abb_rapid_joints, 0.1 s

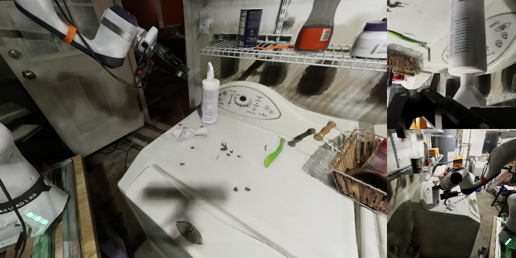R joints 36 -1 -24 -127 -75 138 105, 639 31 233, 64 -49 -59, 61 79 -1, 89. Camera 284 -527 444, 44 67 -60, 82 -57 -4
MoveAbsJ [36.3,-1.4,-24.0,-126.6,-75.1,138.2,105.1], vmax, fine, tool0;
g_MoveTo 89.4;

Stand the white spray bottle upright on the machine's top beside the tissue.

MoveAbsJ [36.3,-1.1,-24.0,-126.3,-75.1,138.4,105.3], vmax, fine, tool0;
g_MoveTo 89.3;
